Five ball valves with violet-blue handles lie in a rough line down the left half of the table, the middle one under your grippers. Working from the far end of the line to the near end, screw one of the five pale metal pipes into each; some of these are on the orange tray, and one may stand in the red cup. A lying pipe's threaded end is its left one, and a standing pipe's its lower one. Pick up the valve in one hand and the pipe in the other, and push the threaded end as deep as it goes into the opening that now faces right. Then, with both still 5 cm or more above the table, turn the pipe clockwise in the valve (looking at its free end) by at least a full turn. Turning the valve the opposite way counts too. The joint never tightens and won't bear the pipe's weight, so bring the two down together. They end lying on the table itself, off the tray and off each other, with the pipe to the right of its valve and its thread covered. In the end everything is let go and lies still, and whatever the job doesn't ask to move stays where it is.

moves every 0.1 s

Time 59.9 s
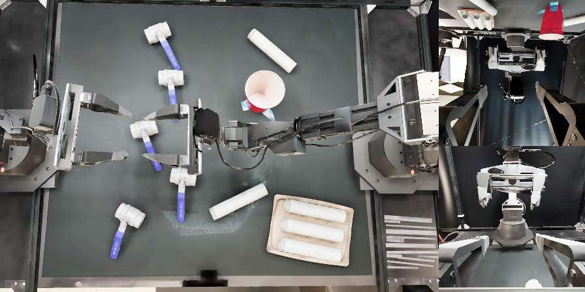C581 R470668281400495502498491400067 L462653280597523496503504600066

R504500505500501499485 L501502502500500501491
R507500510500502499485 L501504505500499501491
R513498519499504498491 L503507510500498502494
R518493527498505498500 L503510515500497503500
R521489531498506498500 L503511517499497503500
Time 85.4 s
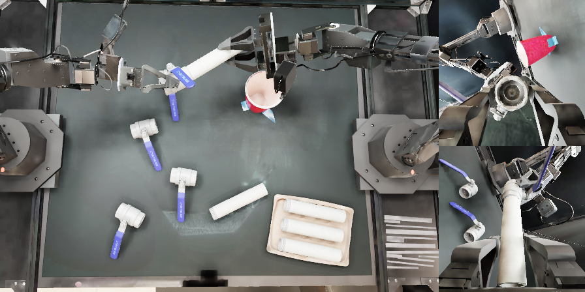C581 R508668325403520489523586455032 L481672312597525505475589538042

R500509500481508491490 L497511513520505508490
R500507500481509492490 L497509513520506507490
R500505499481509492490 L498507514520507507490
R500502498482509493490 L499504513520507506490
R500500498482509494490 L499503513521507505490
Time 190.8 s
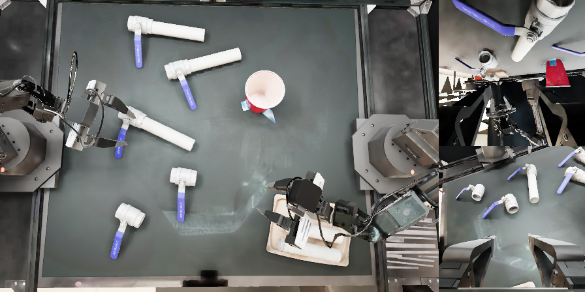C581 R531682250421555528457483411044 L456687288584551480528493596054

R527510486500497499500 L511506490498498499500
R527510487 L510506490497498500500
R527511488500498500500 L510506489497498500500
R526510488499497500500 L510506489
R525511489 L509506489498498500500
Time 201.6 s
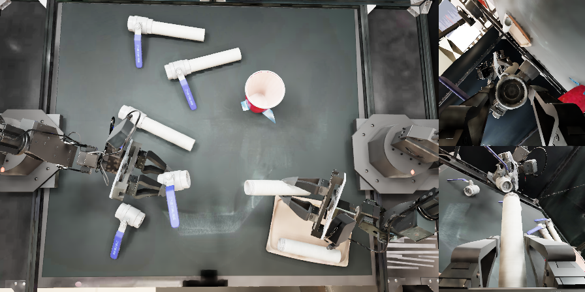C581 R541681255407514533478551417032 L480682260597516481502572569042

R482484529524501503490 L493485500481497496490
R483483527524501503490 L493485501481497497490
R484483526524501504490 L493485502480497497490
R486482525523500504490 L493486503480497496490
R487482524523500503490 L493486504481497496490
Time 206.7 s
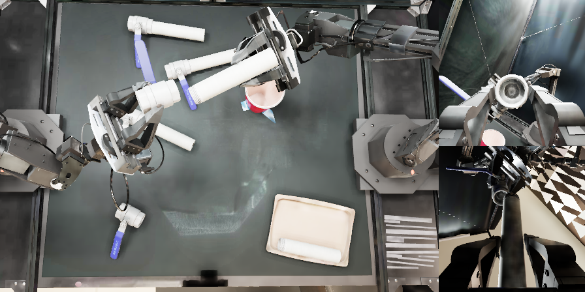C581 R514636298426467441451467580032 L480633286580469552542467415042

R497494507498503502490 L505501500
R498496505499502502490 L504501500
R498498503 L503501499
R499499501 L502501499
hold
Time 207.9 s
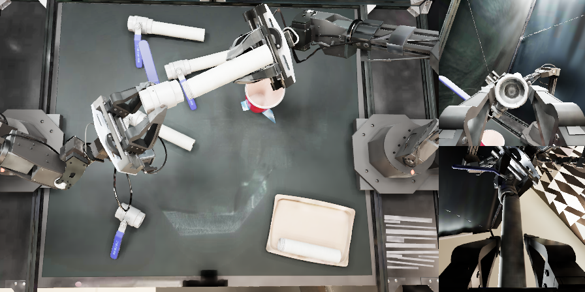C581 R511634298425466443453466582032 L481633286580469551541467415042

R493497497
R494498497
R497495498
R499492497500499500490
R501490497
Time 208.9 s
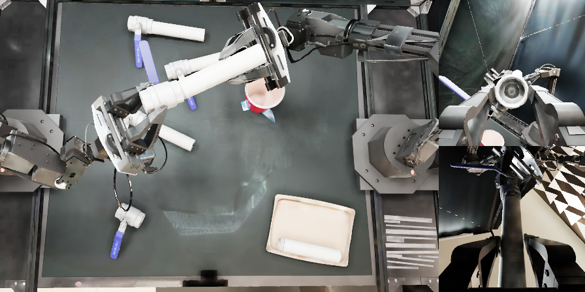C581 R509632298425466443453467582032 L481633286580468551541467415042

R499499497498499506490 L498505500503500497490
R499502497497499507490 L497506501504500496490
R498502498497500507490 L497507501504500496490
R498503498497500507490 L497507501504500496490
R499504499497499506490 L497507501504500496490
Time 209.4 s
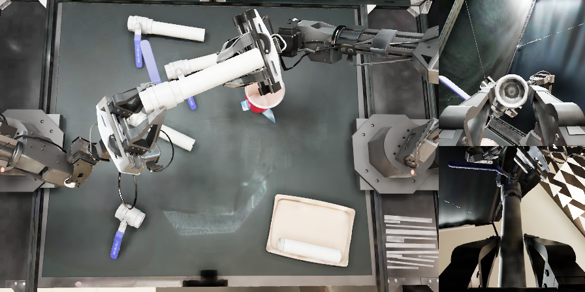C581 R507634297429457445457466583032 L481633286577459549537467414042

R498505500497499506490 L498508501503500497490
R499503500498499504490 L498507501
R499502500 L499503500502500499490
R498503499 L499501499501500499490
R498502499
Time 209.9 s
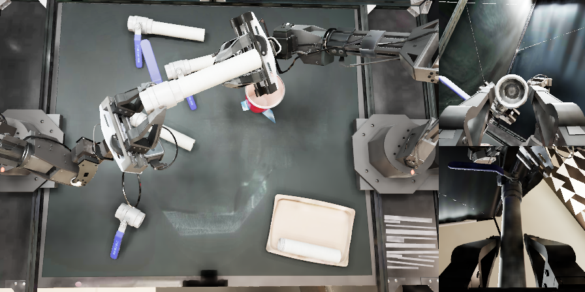C581 R507635298431452446458466584032 L481634287575456549537467413042

R498501499
R499501498
R499502498
R499501498 L500502499
R499502498
R499502498
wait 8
R500498499496498499490 L501497496503499501490
R499498499493496497490 L502495493506497502490
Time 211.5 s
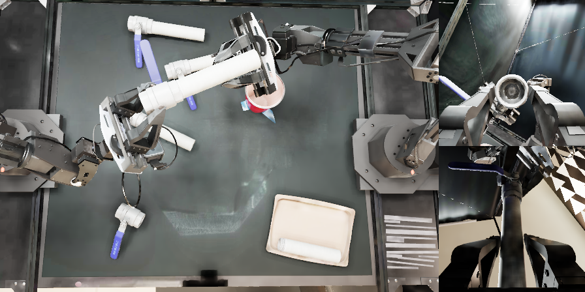C581 R507635298431452446458466584032 L481634286575455549537467413042

R499494499487494494490 L501490491512494504490
R499492499483492492490 L501486490515492505490
R499491500481491491490 L501485491516491507490
R499490500482490490490 L501484490516491507490
R500489500482490490490 L501484492515490507490
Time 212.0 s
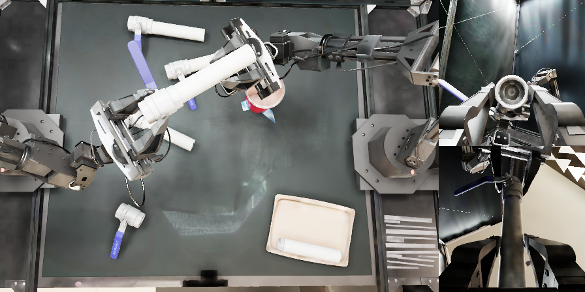C581 R505633297431448449443495582032 L481633283575454546551496414042

R500489500483491490490 L501484492515490507490
R500490500483492489490 L501486493515490508490
R500490500483492489490 L501487494514490509490
R500492500483492488490 L501488494514491509490
R500493500484491488490 L501489494514491509490
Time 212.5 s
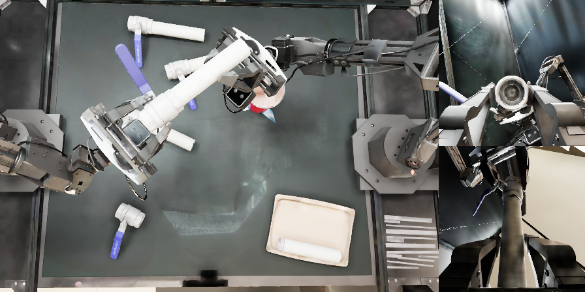C581 R504630297428448453435527571032 L482631281577455546560526425042

R499495500484491487490 L501491495514491511490
R499497501484492486490 L501494496514491512490
R500499500485493486490 L501497495514492512490
R500501499485493485490 L500501496514492513490
R500504501485493484490 L500503496514493514490
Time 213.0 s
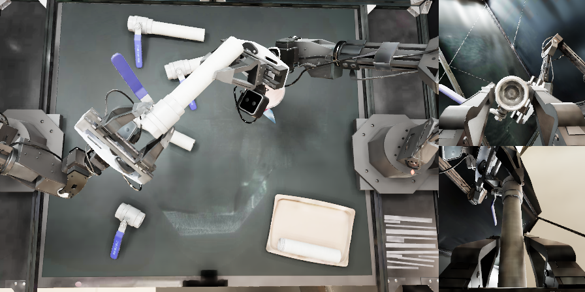C581 R503630297422455456437557553032 L482633280580461545560554441042

R500506502485493484490 L500505497513493514490
R501508504486494484490 L500507497513493514490
R501510504486495484490 L499509498514493515490
R502512504486496483490 L499511498514494515490
R502514504486496483490 L499512498513494515490
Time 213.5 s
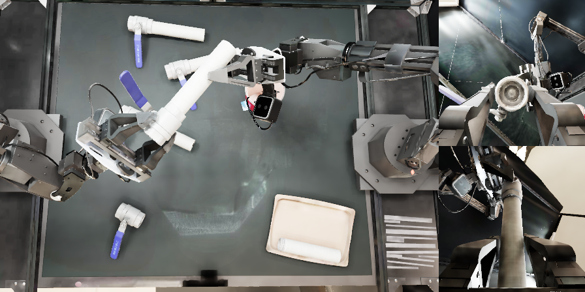C581 R501634298416466457451581533032 L481638278584471545548578460042

R502516503487496483490 L499516499513494516490
R502518503487497482490 L498517499513495516490
R502520503487498482490 L499520498513496517490
R503522502487498482490 L499523497513496518490
R503523499486498482490 L499525497513497518490
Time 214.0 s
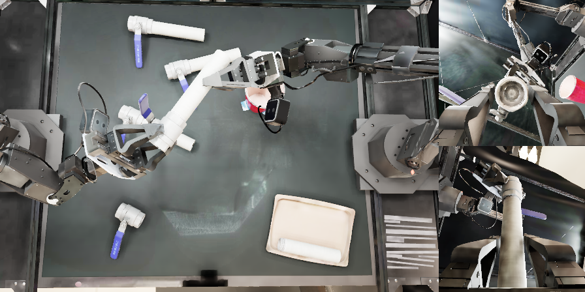C581 R499642298411480458472595515032 L481647278587484546529593478042

R502524497486498482490 L499526498513498517490
R503525496487499482490 L499528497513499518490
R503526495487499482490 L499529496513499519490
R503527494486500482490 L499529496514499519490
R504528494486500481490 L498530497514500518490
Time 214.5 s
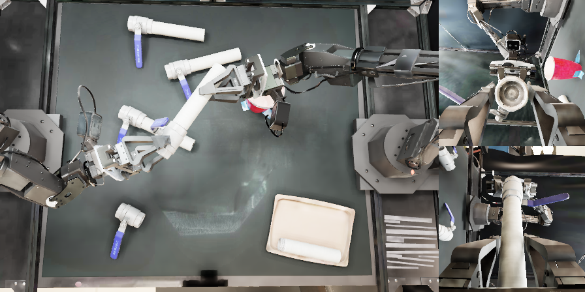C581 R498654297409500460503600493032 L480659276589501546500600497042

R505528494486501481490 L498531496513502518490
R505528494487502482490 L497530497513502518490
R505529493487503482490 L497530497514503519490
R505528492486504482490 L497529496514503518490
R506528491485504482490 L497528496514504518490
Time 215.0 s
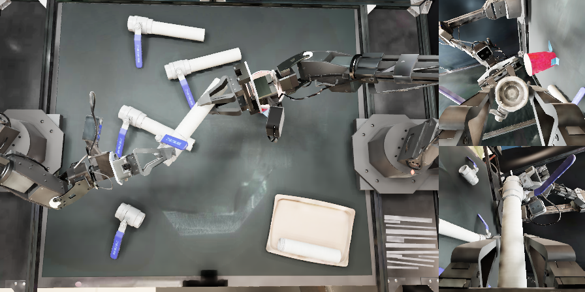C581 R498666295409518462529592473032 L479671275589517543474595516042

R507527491485505482490 L496526497514505517490
R507525491486506483490 L496525499514505517490
R507525490486506483490 L496524500514505517490
R507521490485507484490 L496522499515507516490
R508519490485508485490 L496521500515507516490
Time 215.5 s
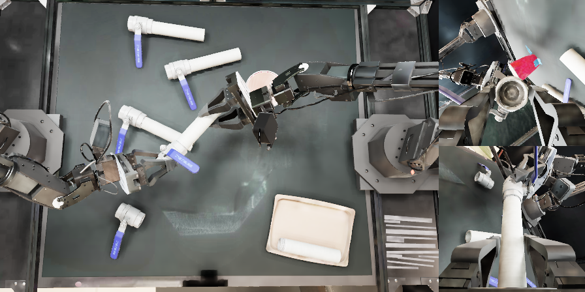C581 R498677291412533465547573450032 L477680272587531538454580539042

R508518490485508485490 L497518501515507515490
R508515490485509486490 L498516500515508514490
R508513490485509487490 L499513500515508513490
R508512489485509487490 L500511499514509512490
R508510489485510487490 L500509500514509511490
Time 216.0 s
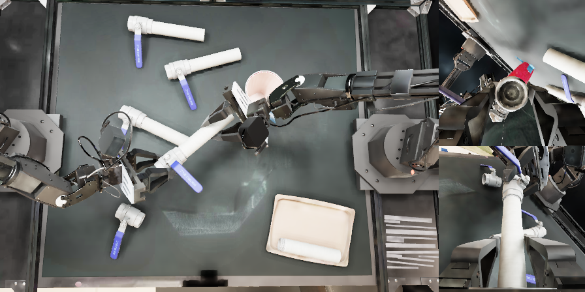C581 R499684287416543468552550431032 L477686270585540534447561560042

R508509489484511488490 L501507499515509511490
R508507488484511489490 L501506500516509510490
R508506489484511490490 L501505500515510509490
R508505488484511490490 L502504500516510508490
R507504489484511491490 L502502500516511508490
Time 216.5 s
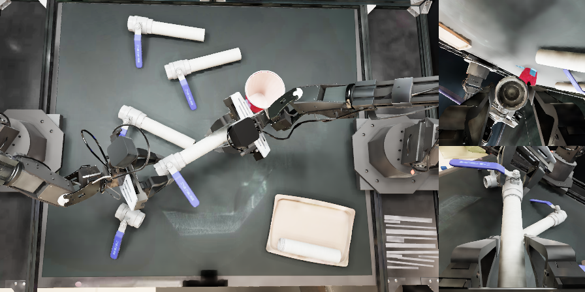C581 R501689282419551471545522413032 L476690269583547530452535580042

R507503489484511492490 L500503500516511507490
R506502491485510494490 L500502501514509506490
R505501493488508495490 L500502501512507504490
R505501494490507496490 L499502500510507503490
R505502494490507496490 L499501500510507503490
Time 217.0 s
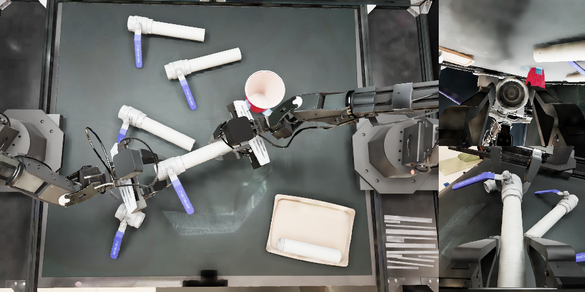C581 R502691278420554472533500406032 L477691267583549527462514592042

R505501496491506496490 L499501499509506503490
R502500497492505497490 L500499502508504502490
R500499497493505498490 L502498503507503501490
R500499499496503499490 L502497503504501500490
R500499501497502500490 L502498502
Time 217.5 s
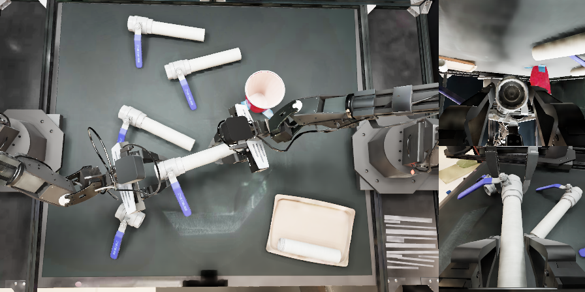C581 R503692276421554472527490404032 L477691267583549526468504595042

R500498502 L502497503
R500499502 L502498503
R500499502 L502498502
R500499502 L502498502
R500499502 L502497503
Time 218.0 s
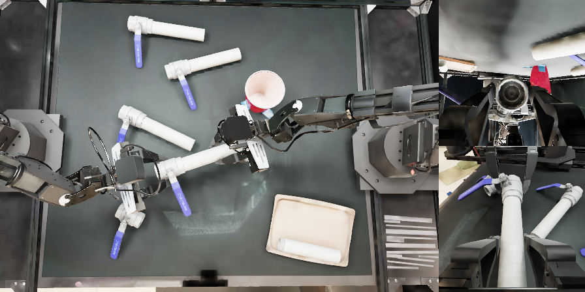C581 R503692276420554472526488404032 L477691267583549526469503595042

R500499502 L501498502
R500499503 L501498502
R500500502 L501499501
R500499502 L501498501
hold
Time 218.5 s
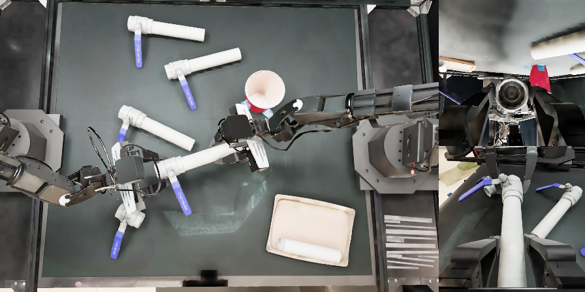C581 R503692276420553472526488404032 L477691267583548527468503595042

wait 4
L501498499
hold
hold
R501509501 L499507499503501501490
R502519501499500499490 L497514499505501501490
R500529500499501501490 L496525499510502502490
R499535497498502502490 L495530499514503502490
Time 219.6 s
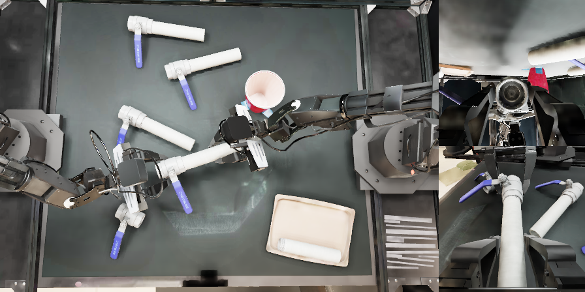C581 R503696277419552472526489404032 L477695268583548529467499594042

R499526497498502501490 L495523499511503502490
R497522496497503500490 L494520500507504501490
R496520495498503501490 L494519500503504500490
R496520495498503501490 L494519500502504500490
R497514497 L495513500502503500490
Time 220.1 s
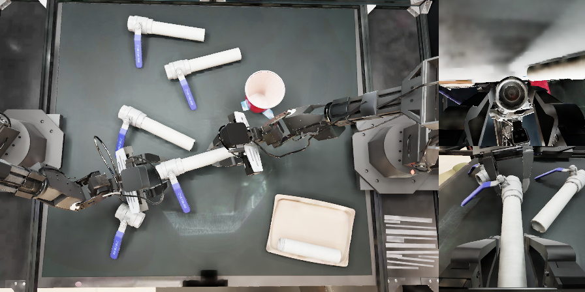C581 R502706276417550474523488403032 L476705268583547531470491595042

R497511498 L496511500502503500490
R498509499 L497510500502502500490
R498509500 L497510500
R498507500 L498507500
R498507500 L498507500
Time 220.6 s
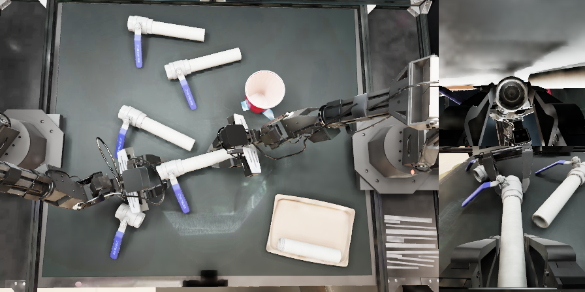C581 R502710276417550475522487403032 L475708267583547530471490595042

R498507500 L497508500
R498505500 L497506500
R498504500 L498504500
R498503500 L498504500
R498503500 L498503500
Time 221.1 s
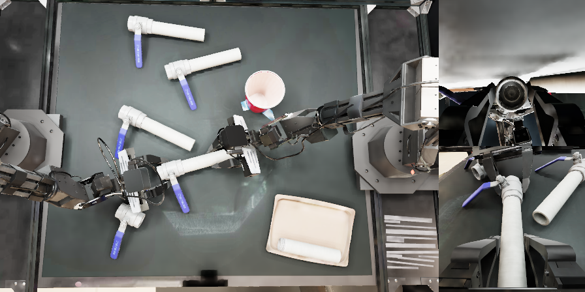C581 R502712276417550475522487403032 L475710268583547530472489595042

R498501500 L498502500
R498500500 L498501500
R498500501 L498501500
R498501500 L498501500
R498500500
hold
L498501500
L498501500
L498501500
R498501499 L498501500
R498500499 L498501500
L498501500
R500501500 L499501500
R501501501 L500501500
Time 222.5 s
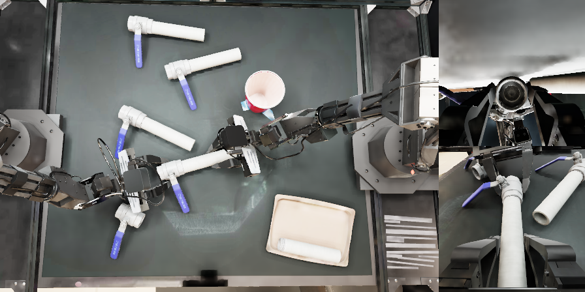C581 R502712276417550474522487403032 L475710267583546530471489595042

L499501500
L499502500
R502501500 L499501499500500500514
R502501499 L499501499500500500514
R502501500 L499501500500500500512
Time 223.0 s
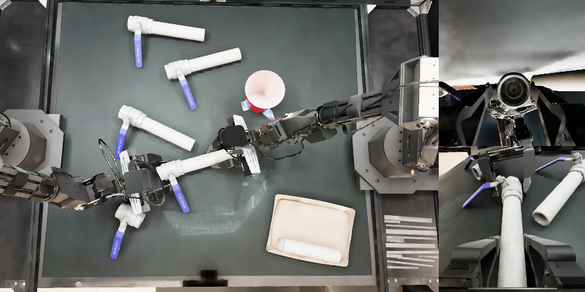C581 R502712276417549474522487403032 L477709267584545530472490595053

R502501499 L495505501
L495505501
R502502499 L495505501
R502501499 L496504502
R501501499 L494503501
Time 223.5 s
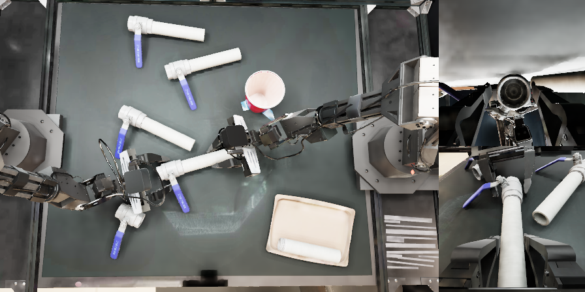C581 R502712276417549474522487403032 L476710267584545530471490595054

R500501499 L492502500
R498501500 L492501499
R497500499 L493500497
R497500499 L496499498
R497501500 L498499498
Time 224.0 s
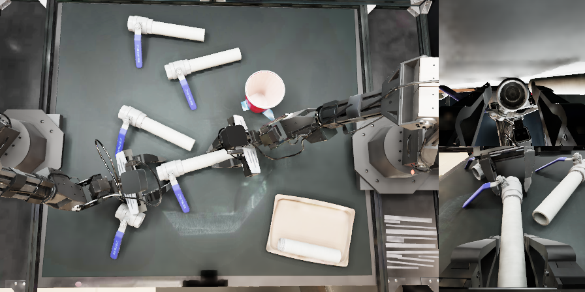C581 R502712276417549474522487403032 L474711267583546530471490595054

R497500500 L498499500
R497500499 L498499500
R497500499
R497501500
R497500500
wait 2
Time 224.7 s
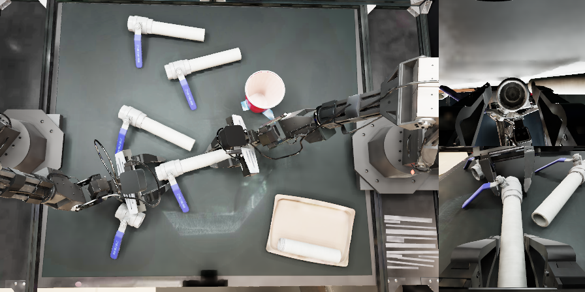C581 R501712276417549475522488403032 L474711267583546530471489595054

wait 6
R501500499500501499520
R501500499500501499520
R501501499500500500517
hold
hold
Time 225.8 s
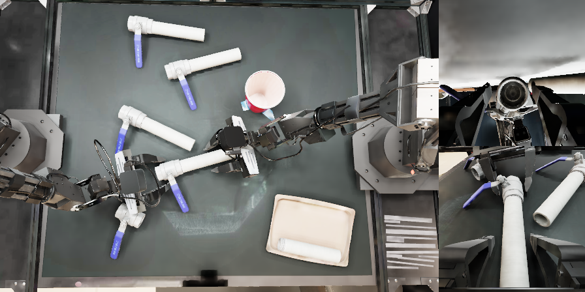C581 R501712275417549475522487403051 L474711267583546530471489595054

hold
hold
R501493501 L498499500
R501486501 L495498500
R500475501 L489491499
R499467501501500502500 L485485497
